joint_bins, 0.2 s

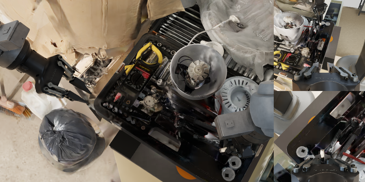R joints -112 -69 53 114 53 -12 -29, 360 -142 22, -3 6 -100, 88 47 0, 9. L joints 15 -4 20 -110 -42 13 70, 348 215 146, 0 -69 -72, -100 0 0, 23. Camera 99 15 874, 38 12 -92, 29 -96 0

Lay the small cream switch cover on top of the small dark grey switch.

127 128 128 128 128 128 129 11 128 128 128 128 128 128 128 59
